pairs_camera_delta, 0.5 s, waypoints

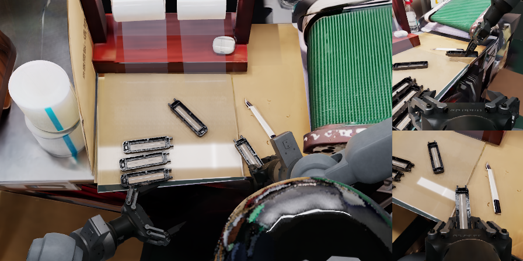R 141 78 1185, -25 -5 97, 88 -43 21, 31. L -52 162 1125, 72 -29 64, 58 75 -32, 102. Camera 1161, 0 -39 -92

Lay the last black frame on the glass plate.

R: position x=-79 y=-111 z=+48 rotation rx=+1.2 ry=-6.4 rz=-14.9 grip=-31 | L: position x=+0 y=+0 z=+0
